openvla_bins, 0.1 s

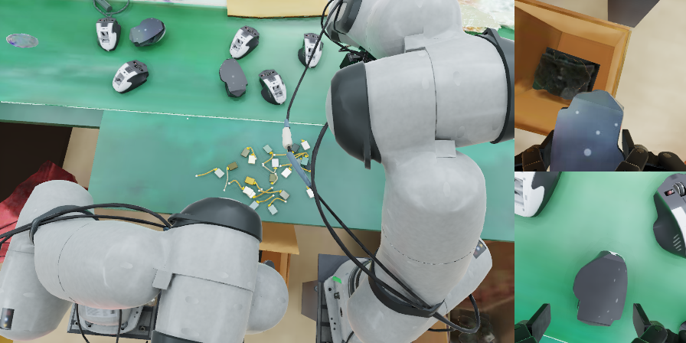R 295 -270 1025, -2 31 95, 97 -23 9, 88. L -49 349 1092, -6 28 96, 18 95 -27, 73. Camera 975, 0 -31 -95

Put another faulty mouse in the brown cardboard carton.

128 128 128 128 128 128 252 127 128 142 134 127 138 127
